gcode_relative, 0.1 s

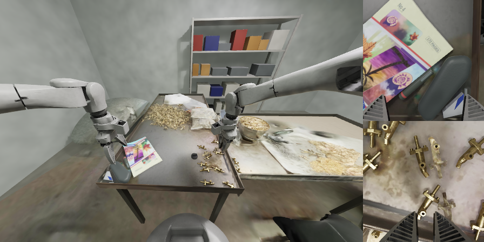R 519 -232 52, 1 0 -100, 97 23 1, 23. L 434 366 121, 0 0 -100, -100 6 0, 110. Base. Camera 49 25 573, 84 0 -54, 0 -100 -1

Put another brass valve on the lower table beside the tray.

T1 G91 G1 X-0.9 Y0.7 Z-5.9 A0.0 B0.0 C0.0 S24.0
T2 G91 G1 X0.0 Y0.0 Z0.0 A0.0 B0.0 C0.0 S109.6
